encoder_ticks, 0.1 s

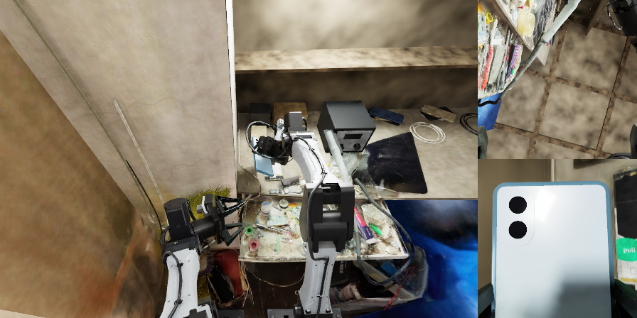R joints 1 118 102 -41 -29 18, 514 -50 134, 47 49 -73, 1 -83 -55, 77. L joints 15 63 26 0 79 -68, 253 38 168, 41 -91 -12, 28 0 96, 98. Camera -61 32 802, 64 1 -77, -1 -100 -2
2060,3389,3203,1586,1718,2251,77,2221,2761,2342,2046,2945,1272,98

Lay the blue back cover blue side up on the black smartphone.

2066,3421,3263,1544,1775,2219,67,2221,2761,2342,2046,2945,1272,98
